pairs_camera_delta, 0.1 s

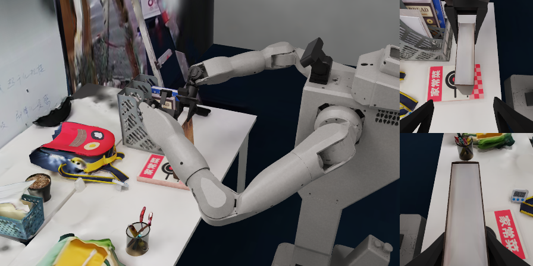R -73 -65 1961, -26 93 -26, -93 -18 31, 42. L -128 -51 1785, 24 16 96, 95 18 -27, 68. Base. Camera 1360, 0 -83 -56

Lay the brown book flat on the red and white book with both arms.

R: position x=-2 y=+2 z=-1 rotation rx=-0.2 ry=-0.9 rz=-0.5 grip=-42 | L: position x=+2 y=-1 z=+6 rotation rx=+0.1 ry=+0.2 rz=+0.0 grip=-1 | base forward=+0 left=+0 turn_left=+0.0
